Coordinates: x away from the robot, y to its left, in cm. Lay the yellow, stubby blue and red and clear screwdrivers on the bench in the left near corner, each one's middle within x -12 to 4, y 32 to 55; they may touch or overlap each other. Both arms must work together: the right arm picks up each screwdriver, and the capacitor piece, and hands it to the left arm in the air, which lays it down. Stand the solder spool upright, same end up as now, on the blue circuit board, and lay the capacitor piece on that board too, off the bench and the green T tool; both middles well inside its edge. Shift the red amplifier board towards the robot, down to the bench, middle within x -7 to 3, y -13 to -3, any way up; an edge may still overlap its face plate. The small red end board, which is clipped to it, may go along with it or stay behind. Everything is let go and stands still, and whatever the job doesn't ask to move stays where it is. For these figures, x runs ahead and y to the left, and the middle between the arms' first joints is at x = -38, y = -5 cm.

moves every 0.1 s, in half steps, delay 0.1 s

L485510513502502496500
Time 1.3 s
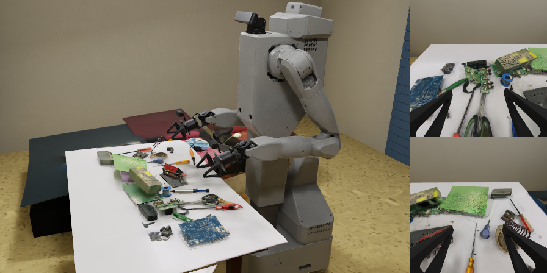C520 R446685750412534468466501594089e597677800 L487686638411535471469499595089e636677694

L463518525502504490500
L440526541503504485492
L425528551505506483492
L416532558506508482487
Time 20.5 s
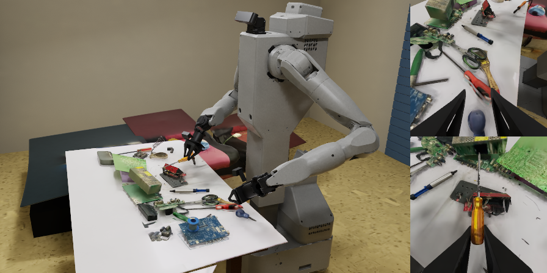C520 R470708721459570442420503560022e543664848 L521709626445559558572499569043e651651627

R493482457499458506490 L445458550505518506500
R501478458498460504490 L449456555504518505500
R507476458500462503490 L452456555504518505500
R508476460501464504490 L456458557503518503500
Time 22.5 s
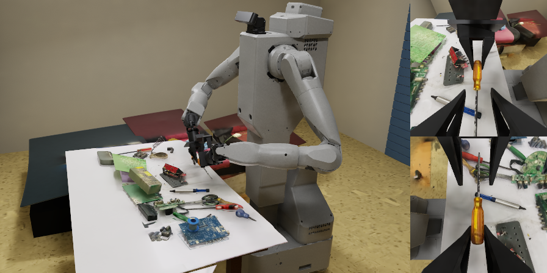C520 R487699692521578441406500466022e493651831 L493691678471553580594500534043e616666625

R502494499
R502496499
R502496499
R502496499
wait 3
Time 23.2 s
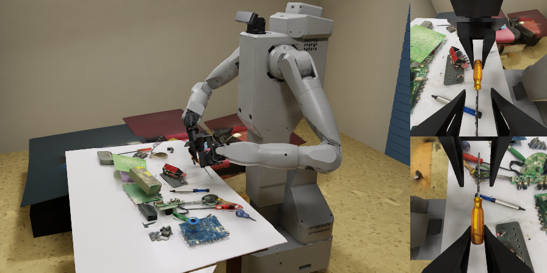C520 R487699692522578441406500466022e493651831 L493692678471554579594500534043e616667625

hold
L493512516
L485524533
L484528547
L482524551
L484514537
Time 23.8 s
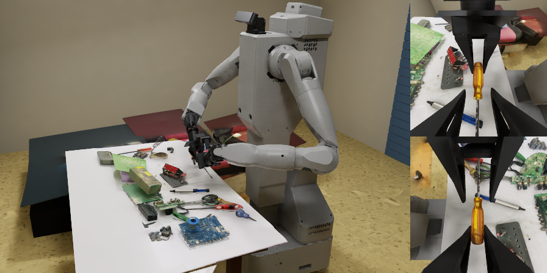C520 R487699692522578441406500466022e493651831 L490696684471554579594500534043e614669628

L486506527
L493502514500502500466
Re493492501 L497502505500500500466
Re493492501 L500502500500500500479
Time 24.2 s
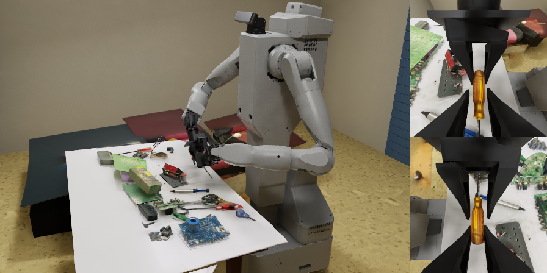C520 R487699692522578441406500466022e493650831 L488697688471554579594500534025e611671631

L500502500500500500489
L500502500500500500489
L502502499500500500489
R501502502500500500522
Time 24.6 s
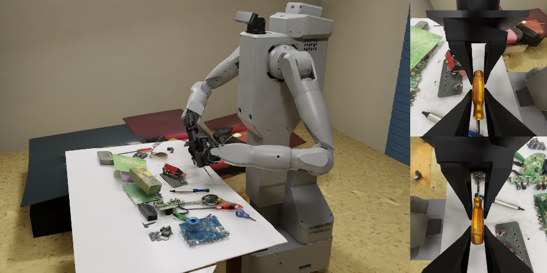C520 R487699692521578441406500466022e492650832 L488697688471554579594500534020e611671631

R501502504500500500522
R495496517500500500517 L505500483
R487490531 L513498469
R480488548 L519498448
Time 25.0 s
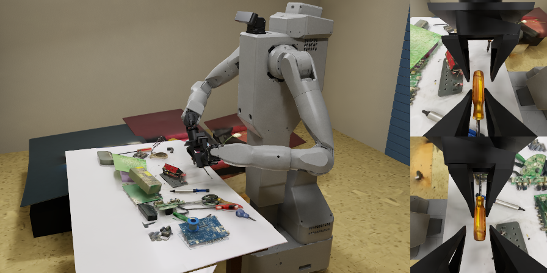C520 R487698694522577441406500465042e492648833 L488697687471554579594501534020e612671630

R472490557 L525502436499498498490
R466500569499502498500 L529508428499492498490
R461508579496502498500 L532512425502490499490
R454520595495504497500 L536518421502486499490
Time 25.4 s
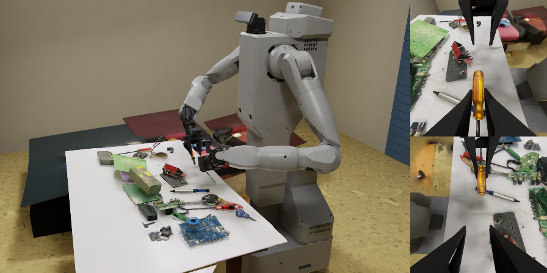C520 R482694704523576439407499464042e493642843 L491697674468554578593502537020e617667626

R451528607495506497500 L535520417502484499490
R448530617495508497506 L538520414502482499490
R451528620495508497506 L538520414502482499490
R455526625497510497507 L541520415502484499490
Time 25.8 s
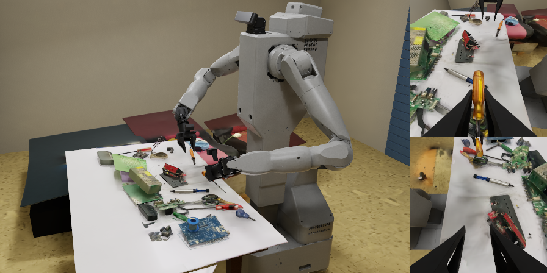C520 R474697722524571433406499466045e499632857 L497700656458554573587502548020e627662624

R457526628499510498500 L543520413503484497490
R461524630499512498505 L544518412502482499490
R462522634499514498500e543438555 L546518411502482499490
R457522641502514499505e542436551 L553520416502482499490
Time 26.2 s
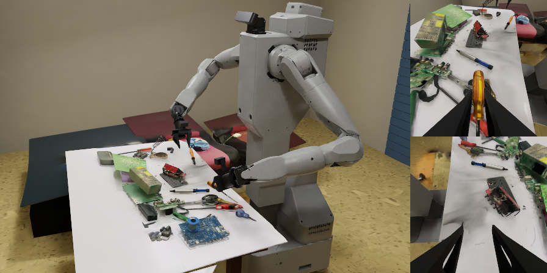C520 R466700745521568429404499472051e506620868 L504703637449553568581501559020e637657623

R457526649500516497500 L555522419502482499490
R454534656503518497505 L558522422500480497490
R449534653504518499500 L559522423500478497490
R445528638503518500505 L557520428502480499490
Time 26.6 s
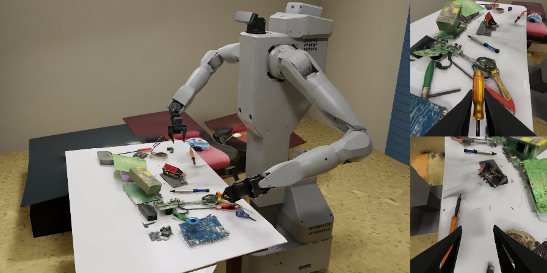C520 R456704772514566426402500481057e512608876 L514707620441554560572501570020e645653625

R441526633502520499500 L555520434503480500490
R448526617502518499500 L551520445502482499490
R454526605503516500500 L544516453502484499490e529488513
R463520582503514500500 L535512464503488500490
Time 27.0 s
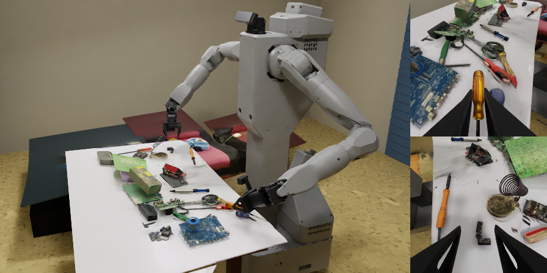C520 R445708795506566425400500492060e514603879 L524711606434555551562501579020e652650628

R469518564502512499500 L529508469501490502490
R485512535502506499500 L515504483
R496508514 L505500496
R501504502 L498496501
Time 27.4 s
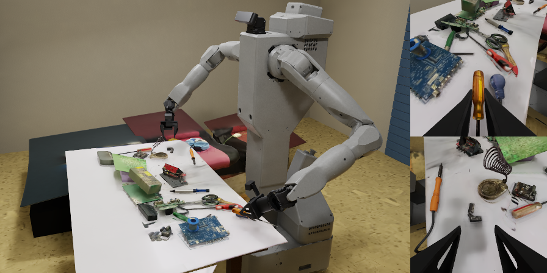C520 R440710806501567426400500498060e514602879 L530713601432556548557500582020e655649629

R503504500 L497494503
R501504502 L497494503
R501504502 L497494503
L498496501
hold
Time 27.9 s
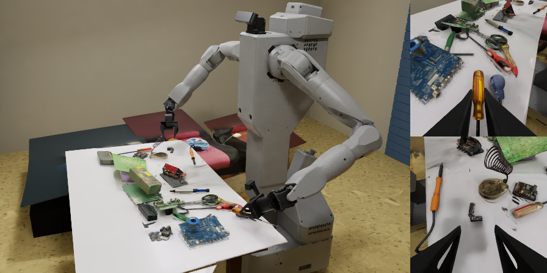C520 R440710806502567426400500498060e514602879 L530713601432555548557500582020e655649629

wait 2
R501516489 L500512500
R504532479500496500500 L498526501
R506546467499494498500 L499534498
R507554461497494500500 L500542500
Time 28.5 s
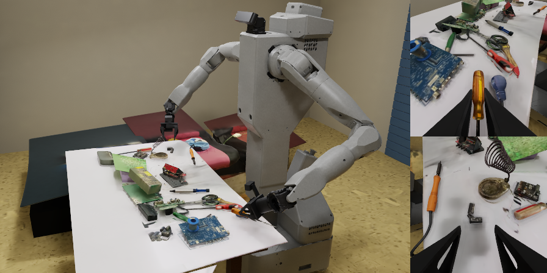C520 R441714804502567426400500497060e514605878 L529715601431554548557501582020e654650629

R503548466 L502536499
R500540474 L499530498
R496528483 L499522498
R494520487 L499518498
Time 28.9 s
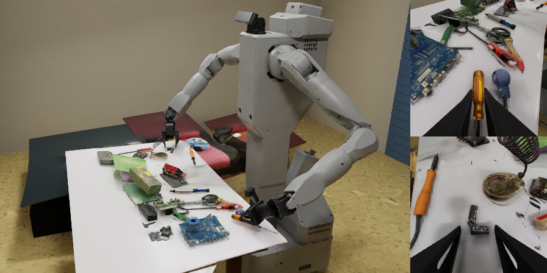C520 R442723798504566425400501495060e513614875 L529721601431554548557500582020e652652630

R495508491500500500460 L500512497500500500521
R496500495500500500460 L502508499499500498521
R493498498500500503473 L500504500499500498516
R494498499501500502488 L500504500
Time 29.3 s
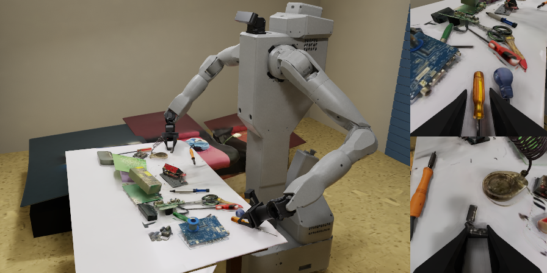C520 R442725797504566425400501495032e512616874 L529722601431554548557501582039e651653630

R497498500500500500488 L503506500
R497498500500500500488 L502506499
R497498500
R497480503 L506486498
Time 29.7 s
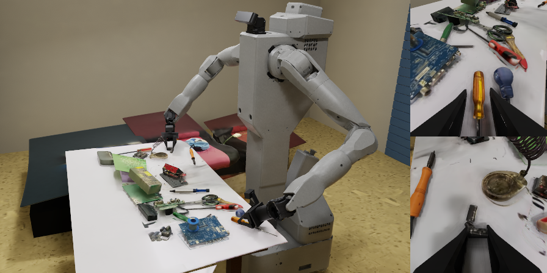C520 R442725797504566425400500495032e512616874 L529723601431554548557501582039e651653630

R498462504 L509468492
R499454506 L511460494
R496454511 L512464496
R505454488501496502490 L497472513502508499500
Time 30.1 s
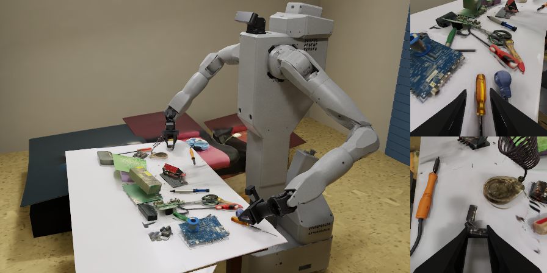C520 R443720797505566425400501495032e513612875 L529717599430554547557502582039e653651630

R518456465498494501490 L485474525502514499500
R531454433496490501490 L467474535500520497500
R538454420497488500490 L453472544500524500500
R547456397497486500490 L442470555497528500500
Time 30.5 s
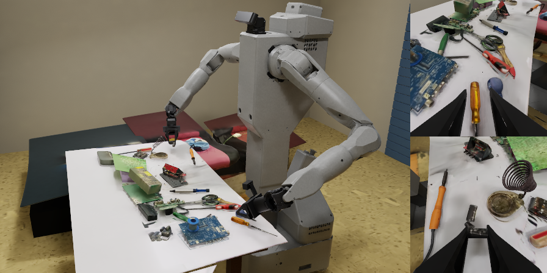C520 R447712789508566425400501490032e513608877 L527713605436555554564499577039e652649626

R550458381496486501490 L438468563497530500500
R556472372496488501490 L440466578496532498500
R559484364494488499490 L442464581493532498500
R561494363496488498490e496578467 L448464581493530498500
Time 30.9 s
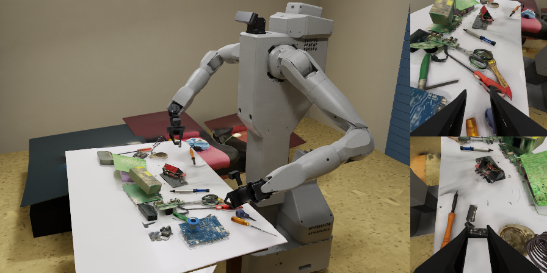C520 R457706768514566426402500482032e512612875 L516709620450557565579499562039e643650619

R558498362497490500490e496590460 L451464579494528499500
R562500361497492500490 L455464575494526499500
R576504363499490496490 L458464575493526498500
R563492368497490497490 L462460570492524499500
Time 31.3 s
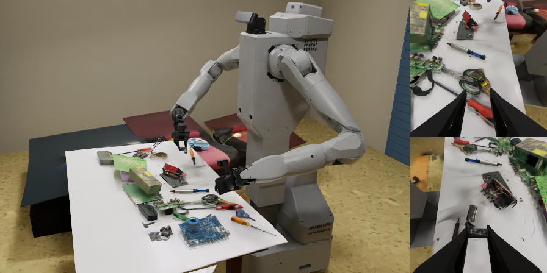C520 R467705743518566427403500476032e510626867 L508704637464560572589499545039e633652615

R544478371497492500490 L462456567493522501500
R537472374497494503490 L465454568493520501500
R541474379498492501490e486576426 L466454572493520501500
R544476386498492501490e489574424 L468458578494518499500
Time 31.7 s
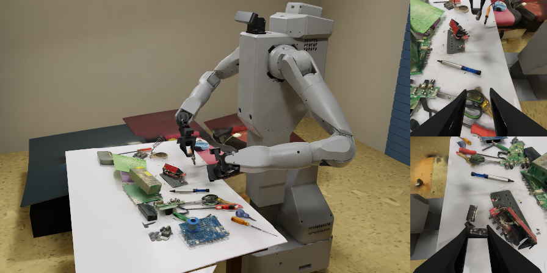C520 R476703720521566428404500471032e506640855 L502697652476564573595500531039e623655612

R545478388499492498490 L466464585496514501500
R540478403499494498490 L470476584498510501500
R528476415497494500490 L473482581500508503500
R519482435 L479492566
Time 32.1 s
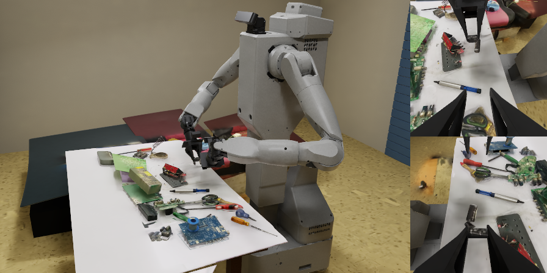C520 R485700700526567430406501467032e504652842 L496692668483567573597500522039e613659614

R515486449 L485496554
R508492472 L493498529
R504498489 L498498510
hold
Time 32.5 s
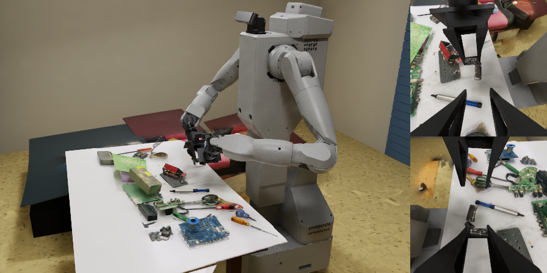C520 R487697692526566429406500466032e502656835 L494691677484566573598501521039e609663617

hold
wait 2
L495512517499502498500
L493524532499504498500
L490526544
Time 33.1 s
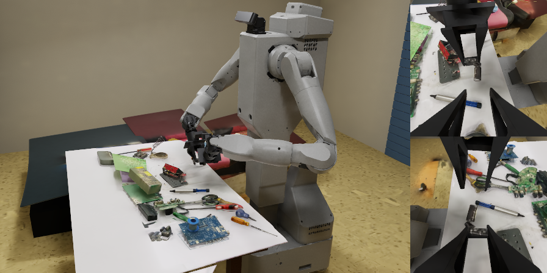C520 R487698692526566429406501466032e502656835 L494693678485567573598500520039e608664618

L487520547503504500500
L488512536
L490508529
L494502515500500500466
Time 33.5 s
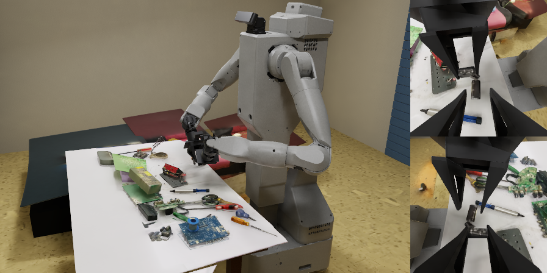C520 R487698692526566429406501466032e502656835 L493696687487567573599500517039e605667622

L495500504500498500466
L498500501500500500480
L500500500500500500492
L500500500500500500492
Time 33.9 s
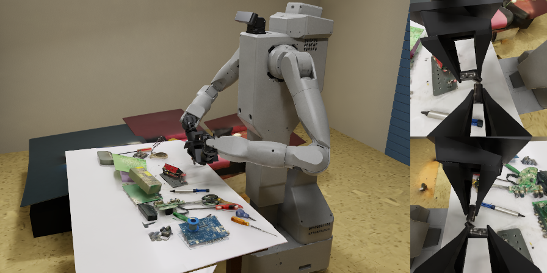C520 R488698692527566429406501465032e502656835 L492697688487567573598500518015e605667623

L500502500500500500492
R498500501501500502530
R497500503501500502530
R493494516500498500523 L503500485
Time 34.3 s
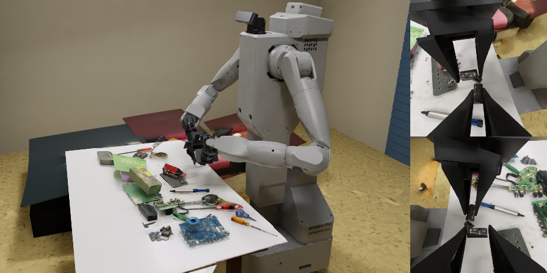C520 R487698692526566430406500466047e502656835 L492697687486567573598500518015e605667623

R493488529500498500505 L506500469
R486486543 L508502450
R481480546499502498500 L512502436
R463484556499512498500 L511510429500496497490
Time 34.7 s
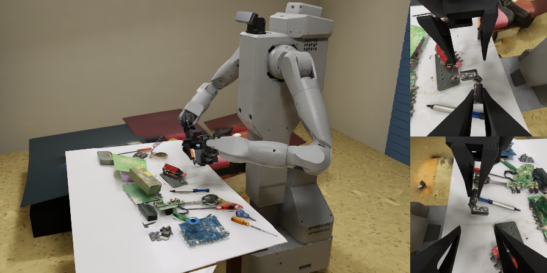C520 R484696697525567430406499466060e502652840 L492696681485567573598502518015e606666621

R451490563500520497500 L506514425503494497490
R431494580500528497500 L502520413503490497490
R417494588500534497500 L501522406503490497490
R409494595500538497500e541464562 L505522398504488499490
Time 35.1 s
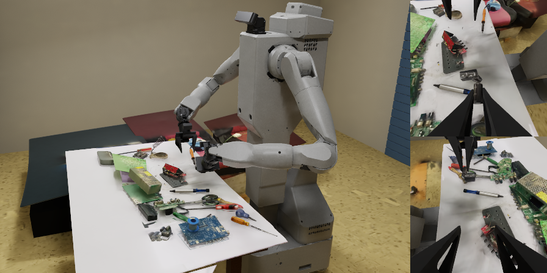C520 R470692710513566426402499482060e505646850 L492698666482565573597501523015e610662617

R411496596500540497500e541466557 L506520397504488499490
R416500600499540496500 L510522396503486497490
R421504603501536494500 L512520397503486497490
R418500606502536496495 L512516397504486499490
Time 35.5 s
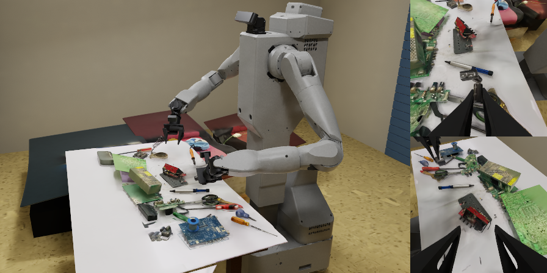C520 R450688728491564424401499511060e511638860 L492701646476564573595500532015e613659614

R411492603502538499495 L513516396504486499490
R417494604502536499495 L516516396504486499490
R423500605500536497500e525470531 L517514398504484499490
R429514612502538496500e531478529 L519512397503482500490
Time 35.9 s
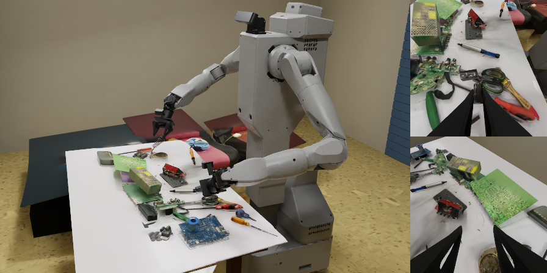C520 R430685748471564429407499537055e514629868 L494704625468561572591499541015e616656611

R436528617502542496500 L520512398503482500490
R457554615501544494500 L520512398506482501490
R466568616501546494500 L520512398506482501490
R478580609502544493494 L519510407503484500490
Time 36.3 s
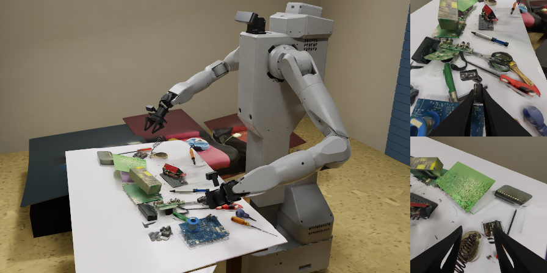C520 R415688771450564442423498564055e520626873 L497706605459559569585498552015e617654610

R487586604501544494494 L518508415503486500490
R497584585498538494500e548546492 L515506426503486500490
R506582570498532494500e548552486 L511504434503488500490
R512572550498526494500 L509502448501490502490
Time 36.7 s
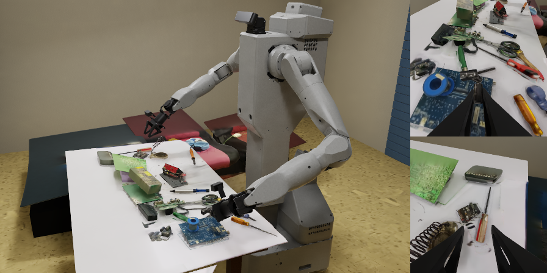C520 R409701792436566460445498584049e527629874 L501709589452558566579497561015e617653609

R513560538498520494500 L506498457503492503490
R508532516496512498500 L501496473
R504512502 L498496488
R503502495 L499496498
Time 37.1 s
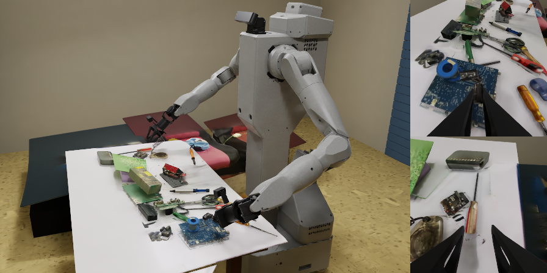C520 R410711799433567468456499590049e531635872 L502710582449557564576496564015e616653608

R502500496 L500496500
R503502495
R505502496
R505504496
